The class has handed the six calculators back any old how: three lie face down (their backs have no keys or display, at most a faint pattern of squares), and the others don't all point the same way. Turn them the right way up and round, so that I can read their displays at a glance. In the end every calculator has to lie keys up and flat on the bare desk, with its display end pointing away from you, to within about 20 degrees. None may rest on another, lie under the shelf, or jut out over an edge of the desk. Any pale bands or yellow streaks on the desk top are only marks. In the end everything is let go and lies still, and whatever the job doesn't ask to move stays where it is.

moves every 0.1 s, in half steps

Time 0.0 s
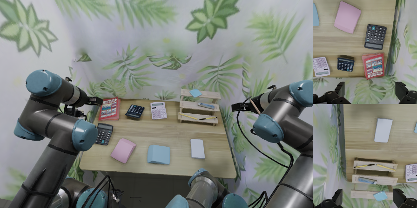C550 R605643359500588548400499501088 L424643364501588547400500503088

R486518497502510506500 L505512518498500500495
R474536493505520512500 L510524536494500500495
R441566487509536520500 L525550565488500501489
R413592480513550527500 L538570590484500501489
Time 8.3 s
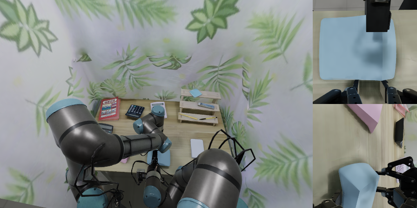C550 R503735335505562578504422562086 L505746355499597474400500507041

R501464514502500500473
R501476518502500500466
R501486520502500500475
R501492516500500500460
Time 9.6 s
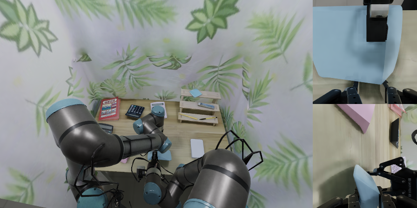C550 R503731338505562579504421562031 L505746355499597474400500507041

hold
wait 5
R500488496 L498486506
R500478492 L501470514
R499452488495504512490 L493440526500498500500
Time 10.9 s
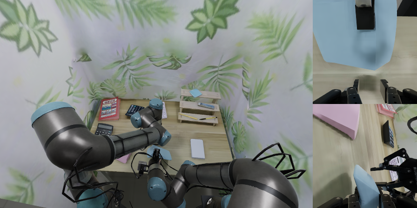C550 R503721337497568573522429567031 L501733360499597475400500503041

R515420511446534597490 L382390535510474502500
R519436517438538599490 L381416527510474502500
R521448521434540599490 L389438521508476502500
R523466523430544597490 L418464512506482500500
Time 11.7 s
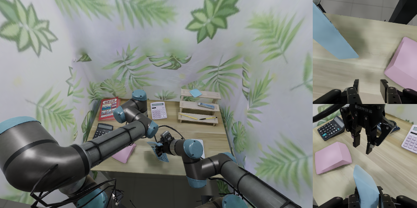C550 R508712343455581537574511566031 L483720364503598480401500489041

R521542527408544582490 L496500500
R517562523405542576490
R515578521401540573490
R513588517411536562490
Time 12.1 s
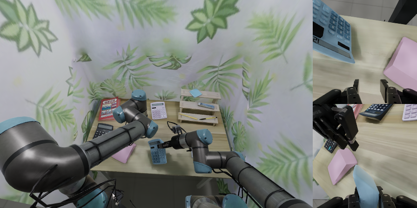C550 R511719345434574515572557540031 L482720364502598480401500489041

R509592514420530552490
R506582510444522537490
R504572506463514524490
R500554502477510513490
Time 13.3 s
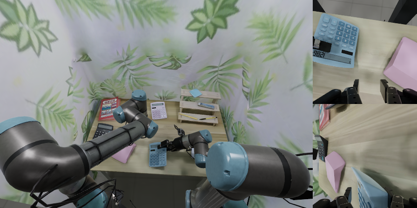C550 R512736347425566503566575500061 L482720364502598480401500489041

R542538494493504482511
R546526494495502480509
R548514494497502480500
R540482494497500482500
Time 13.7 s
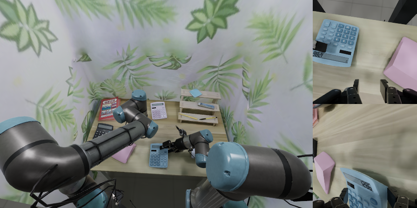C550 R517739347430571503571570497071 L482720364502598480401500489041

R534454494499500484500
R526438497499500486500
R520428497499500488500
R512444497500500490500
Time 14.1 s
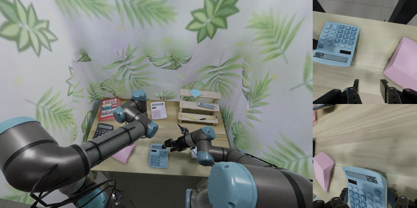C550 R521733347434575503575566497071 L482720364502598480401500489041

R508462498498500494500
R502480498
R500490498
R500496498
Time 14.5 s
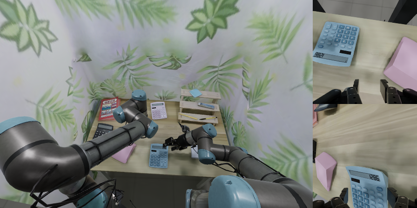C550 R522729347436577502577564497071 L482720364502598480401500489041

hold
hold
hold
hold
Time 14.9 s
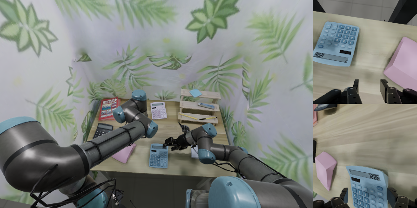C550 R522729346436577502577564497071 L482720364502598480401500489041

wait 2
R478496501502506502506 L486502501500488500500
R456490504502512502506 L472502499502476500500
R412484506504522506511 L440508499502456498500
R376480508504528508511 L412512496500440498500
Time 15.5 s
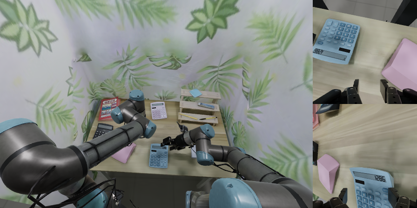C550 R517728347436576506576565494075 L479720364504598481402501480041

R334482510505532512512 L374522496500422498500
R302484511505536514508 L346530495498410496500
R280490512503536516510 L324542494496402496500
R266496513503538518506 L311552493494398494500
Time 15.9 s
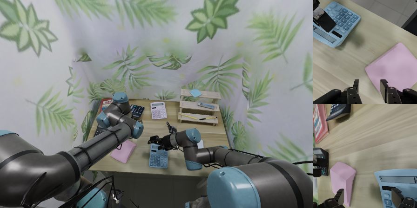C550 R495726349434574517572568485084 L462723364512598484415502448041

R272504512503538520505 L321558492494402494500
R282512510503536520500 L335564492492406494500
R318518506503534520500 L369560492492418494500
R350522505503530518500 L398558493492430496500
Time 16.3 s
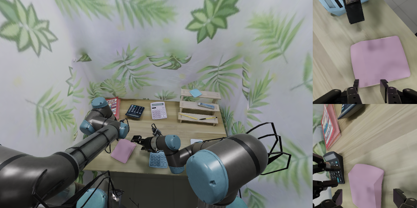C550 R470727351432568528564573475088 L442730364520597487441502419041

R398518503503522514500 L432542493494452496500
R438512501502514510500 L460528494496470498500
R466508500500508506500 L478516495498484498500
R484504501 L490510496498492500500
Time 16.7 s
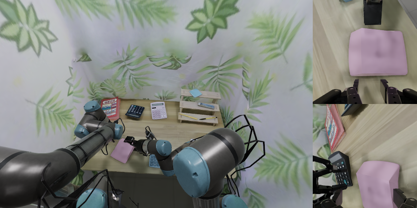C550 R460729351431565533558576472088 L436734363523597489455501411041

R492502500 L496506498
L498504498
hold
hold
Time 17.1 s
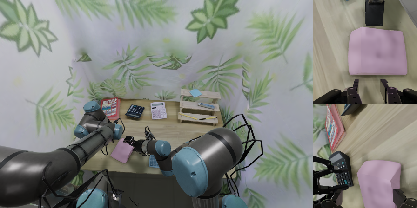C550 R459729351431564534558576471088 L436735363523597489456500410041

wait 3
R500514500 L498512500
R498526500500498500500 L496526500
R498540500 L498540500
R498550500 L498550500
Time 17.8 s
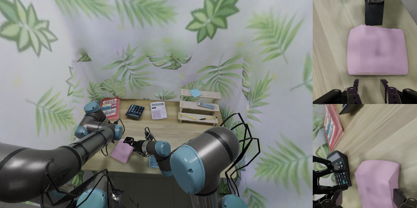C550 R459732351431565533558576471088 L435737363523597489456500410041

R500550502 L498550500
R500548502 L498546500
R500538502 L500536500
R500528502 L500528500
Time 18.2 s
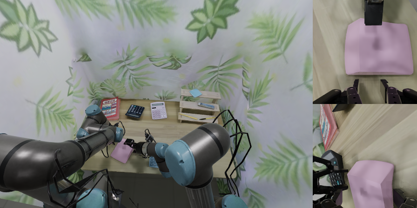C550 R459737351431565533558576471088 L435743363523597489456500410041

R500518502 L500518502
R500510502 L500510502
R500506502 L500506502
hold
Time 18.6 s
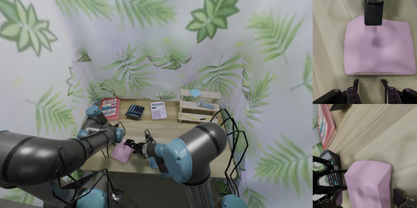C550 R459739351431565533558576471088 L435745363523597489456500410041

hold
hold
R500502500 L500502500
R500504500
R500506500 L500504500
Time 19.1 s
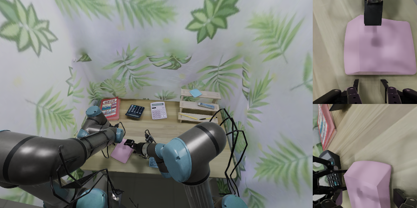C550 R459739351431564533558576471088 L435745363523597489456500410041

R500508500 L500504500
R500508500 L500504500
R500508500 L500504500
R500508498 L500504500
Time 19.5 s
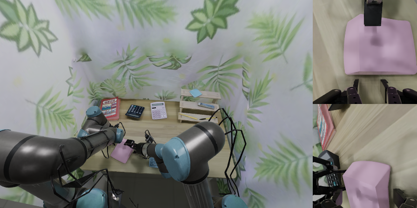C550 R459740352431564533558577472088 L435745363523597489456500410041

R500508498 L500504500
R500500500 L500500500
hold
R500498500
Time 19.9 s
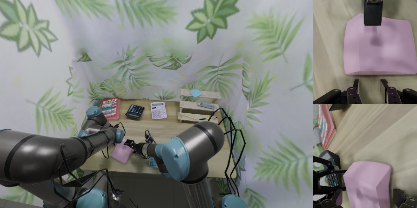C550 R459740352431564533557577472088 L435746363523597489456500410041

R502496498
R502494498
R502492498
R502492500
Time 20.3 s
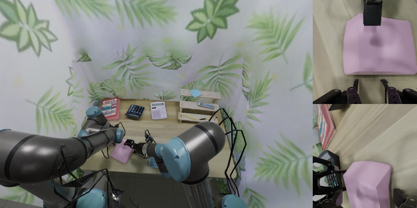C550 R459740352431564533558577471088 L435746363523597488456500410041

R502494500
hold
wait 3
R502502496502500500500 L508502498
R504504496 L518500493
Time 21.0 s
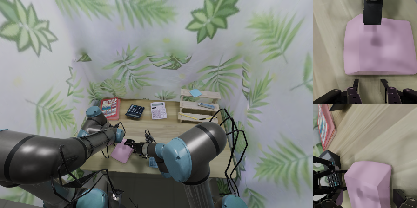C550 R459739352431564533558576472088 L435745363523597489456500410041

R502504496 L530500489
R502504496 L539502480
R500506496 L537502480
R500504496 L533502482
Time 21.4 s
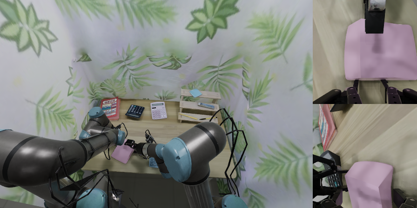C550 R459739351431564534558577472088 L439745362523597489456500410041

R500496496502498502500 L523502487
R500488496 L516502489
R500472498502498506495 L512502491
R500458498502498506495 L508502494
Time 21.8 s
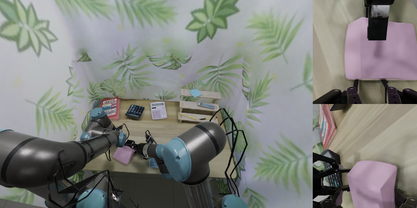C550 R460739351430564533557577473088 L441745361523597489456500410041

R500450502502500506485 L504502496
R498450502502500506485
R494458506502500504474
R488466509502500504477
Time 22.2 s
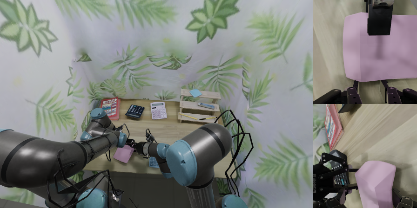C550 R459733351429562534556579474076 L442746360523597489456500410041

R484476509502500502469
R480484511500500502475
R484490509500500500460
R488494507500500500460
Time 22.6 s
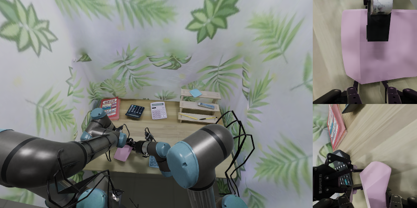C550 R458732352429561534555579474052 L442746360523597489456500410041

R492494504500500500460
R496496504500500500460
R496496502500500500460
R498496502500500500471
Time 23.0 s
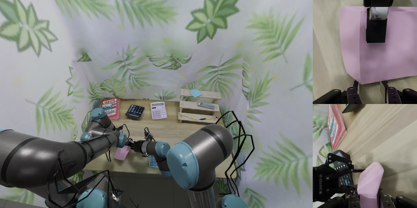C550 R457732352429562534556579474030 L442746360523597489456500410041

R498496502500500502471
R498496502500500502471
R498496502
R498496502
R498496502
R498496502
R498496502
R498496502
R498496502
R498496502
R498496502
R498496502
R498496502
R498496502
R502486500 L494484504
R508476500502500500490 L486470507
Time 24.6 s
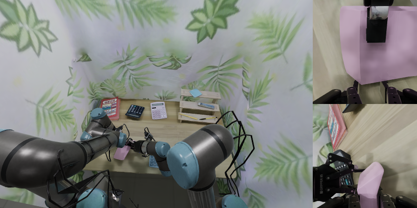C550 R457731352429561534555579474029 L441745360523597489456500410041

R518444501499500488490 L475434513502498500500
R530418503497500476490 L463404520506498502500
R551394518494500454490 L451380528512496503500
R545408518494500456490 L459400524512496503500
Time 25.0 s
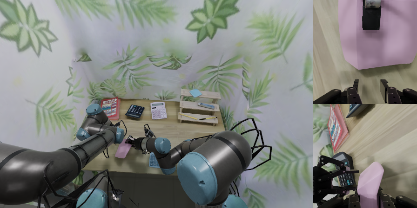C550 R460723353434568533562573473029 L438736362523597491457502410041

R559392527491498440490 L453392526516494505500
R586394544487498425490 L455406526518494507500
R611392561484496409490 L455412526522492509500
R638404578481494399490 L467434522518494507500
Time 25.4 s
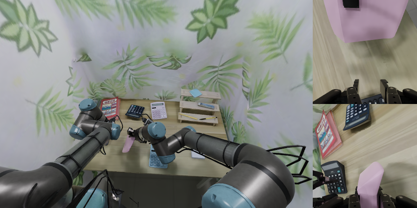C550 R469712358457585529580551470029 L432724365520598499459507409041

R658416589479494393490 L477456515512496505500
R675438598477492391490 L486476509508498502500
R683458604475492391490 L492488504
R683488606473492391490 L496494502
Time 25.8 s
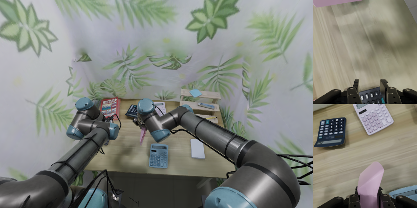C550 R488705370498598520595508469029 L430720367519598503460510409041

R681512606471492393490 L498496502
R671542602469494391490
R663566599467494391490
R642594588467494393490
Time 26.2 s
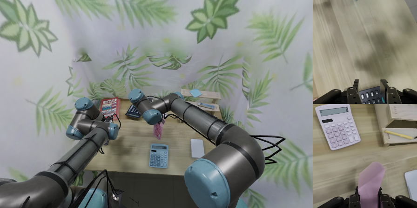C550 R509710382541591508589462474029 L430720367519598504460511409041

R624616576467496397490
R593622560472496413490
R566622545479496429490
R541600528486496453490
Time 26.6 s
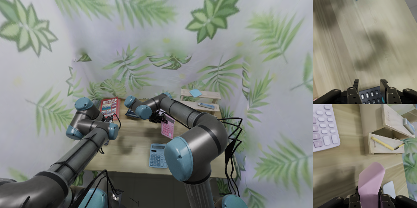C550 R522724389572569499568429482028 L430720367519598504460511409041

R523580517491498470490
R512556509493496484490
R506538504494496494490
R504526502490492500519
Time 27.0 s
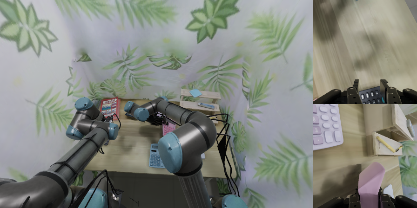C550 R524732391578563498562423485028 L430720367519598504460511409041

R504520502486490503519
R502520500484488507532
R500522500482486509532
R490526500486488511539
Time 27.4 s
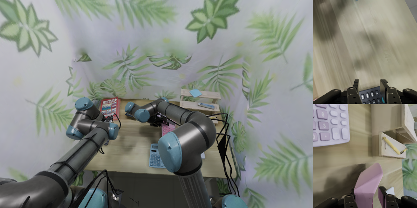C550 R524735391577564498564423493047 L430720367519598503460511409041

R480530501489490513525
R468532501493494516519
R458532500497498518511
R454522500499498518508
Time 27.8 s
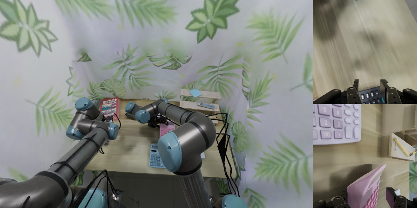C550 R521738391573569498569427498068 L430720367519598503460511409041

R454510500499500518500
R460480502501500518500
R466452502501500518500
R472432503501500516500
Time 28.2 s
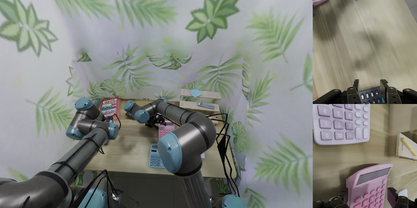C550 R516738391568574498574432498071 L430720367519598503460511409041

R478422503501500514500
R486438503500500510500
R492456502500500506500
R496474502
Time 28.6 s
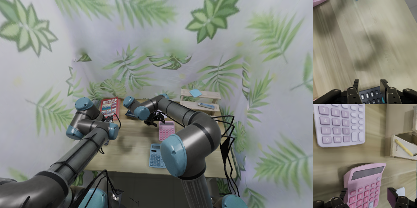C550 R514730391564576498576436498071 L430720367519598503460511409041

R498484502
R498490502
R500494502
R500494502
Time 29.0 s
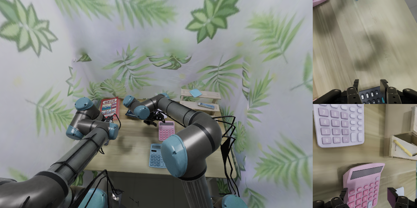C550 R514729391564577498577436498071 L430720367519598503460511409041

hold
hold
hold
hold
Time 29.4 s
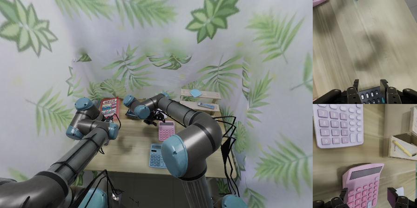C550 R514729391564577498577436498071 L430720367519598503460511409041

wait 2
R516494495500500508491 L509500514508496500500
R534486492501498516491 L519500529516494501500
R569478483499498528486 L539504556528488501500
R601470477500496538486 L554506582540486498500
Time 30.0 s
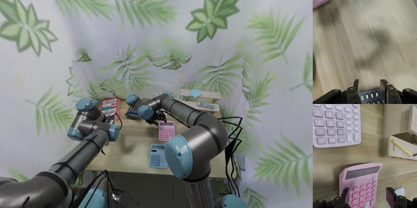C550 R518727391559581498581441498065 L432720370519598510462516409041

R641472470498496546484 L575512611550482498500
R668476462498496552490 L592518634556480495500
R690488457500494552486 L603528649560478495500
R704500453500494552489 L609536657562478493500
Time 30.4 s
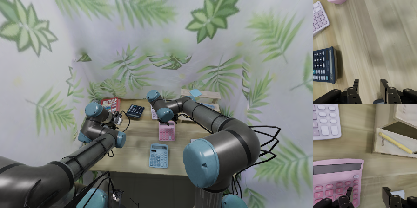C550 R537724387541591498591459500053 L442722386518593533470537412041

R708518450502494554490 L603544647562480493500
R708532450502494554493 L596548636560480491500
R692546455502494554495 L577548609552484492500
R674556458502494552500 L562546587544486492500
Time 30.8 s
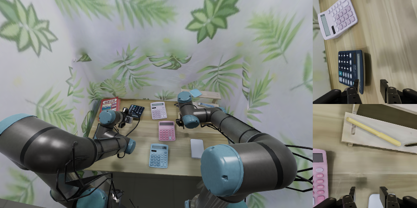C550 R562727382520598499598480502045 L454727403517581556478558422041

R639560466502494546500 L541534556532490495500
R609558473502496542500 L526524533520494497500
R571544481501498530500 L513514515510496498500
R543530488501498518500 L506508506
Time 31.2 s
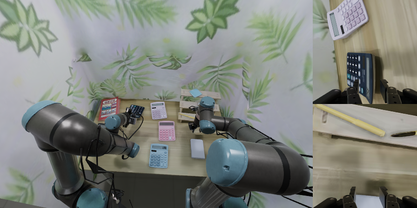C550 R576733378503600500600497503045 L458730408517574565481567428041

R522518493500500510500 L502506502
R510510496 L502504500
R504506496
R502504498
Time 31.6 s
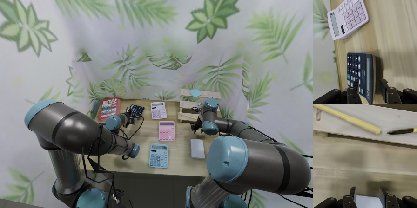C550 R578735378500600500600500503045 L458731408517574565482567428041

hold
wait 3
L500506508
L503512518
L506526534
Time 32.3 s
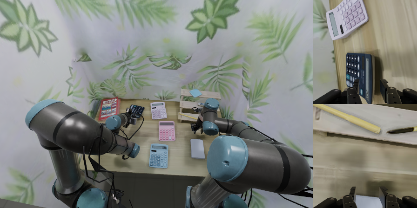C550 R578735378499600500600501503045 L458732409516574565482567428041

L508536546
L510544550
L510548552
L510544544
